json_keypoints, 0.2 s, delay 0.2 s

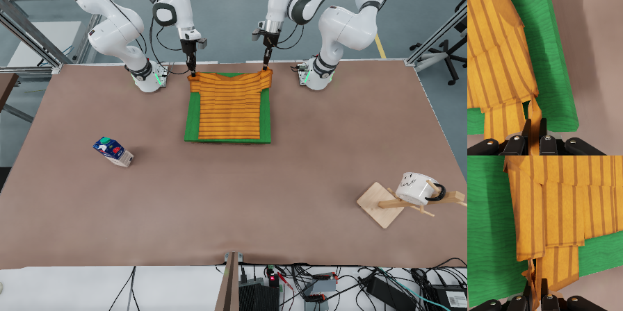R 26 -221 121, 48 2 -87, 87 -4 48, 12. L 0 190 137, 38 -11 -92, -89 24 -39, 12. Camera 823 28 932, -34 -2 -94, 0 100 -2
{"right": {"points": [-32.1, -224.1, 225.9, 11.9, -220.7, 113.2, 40.1, -222.0, 128.7]}, "left": {"points": [-45.7, 202.4, 247.4, -14.1, 193.7, 130.9, 14.1, 185.9, 143.5]}}

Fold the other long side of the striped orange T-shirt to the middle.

{"right": {"points": [-72.1, -209.9, 202.3, -11.7, -209.2, 98.1, 4.7, -208.6, 109.6]}, "left": {"points": [-62.7, 209.8, 216.7, -13.5, 196.9, 107.5, 3.0, 190.9, 117.5]}}
